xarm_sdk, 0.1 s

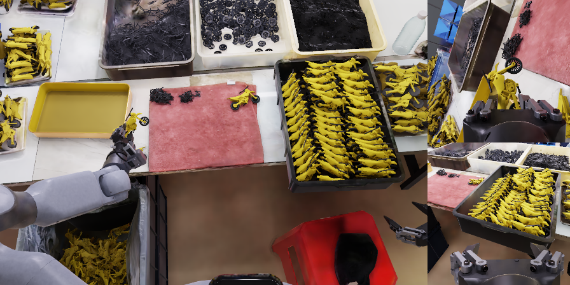R 295 -447 207, 74 31 -59, 39 -92 0, 90. L 629 325 95, 87 4 -50, -44 -39 -81, 36. Camera 21 28 1145, 46 1 -89, -2 -100 -2
right.set_servo_cartesian([294.8, -446.8, 207.0, 179.8, -53.7, 23.0])
right.set_gripper_position(850)
left.set_servo_cartesian([629.1, 325.2, 95.2, -121.6, -18.5, -76.2])
left.set_gripper_position(343)

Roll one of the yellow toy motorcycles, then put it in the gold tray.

left.set_servo_cartesian([644.0, 361.2, 103.7, -124.0, -19.6, -71.5])
left.set_gripper_position(0)
